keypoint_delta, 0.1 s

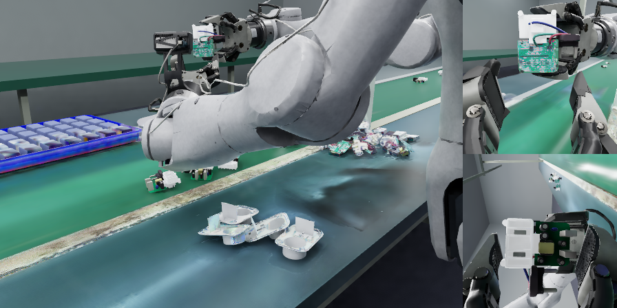R -61 48 978, -83 9 -56, 7 100 6, 75. L -67 83 916, 11 -48 87, 98 -7 -17, 63. Camera 355, 0 31 95, 100 0 0

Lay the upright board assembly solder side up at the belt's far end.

R500500500501518501499482499 L501496510495501501504501499
